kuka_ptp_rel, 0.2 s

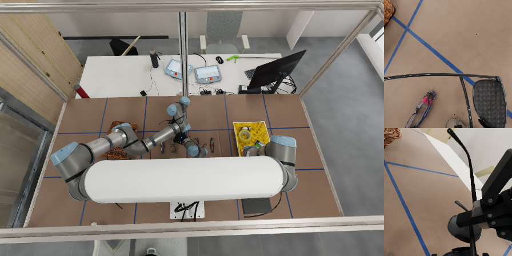R joints 19 -42 62 -22 54 -3, 554 66 105, 80 40 -44, 60 -52 61, 58. L joints -42 -162 -51 -65 -116 -80, 579 106 132, -25 37 -89, 52 -72 -45, 0. Camera -163 -16 1585, 45 -3 -89, -4 -100 1

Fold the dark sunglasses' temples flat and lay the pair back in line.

R: GRIP(17.2)
L: PTP_REL {A1 -0.30, A2 -0.21, A3 -0.18, A4 0.39, A5 -0.01, A6 0.20}
L: GRIP(0.0)
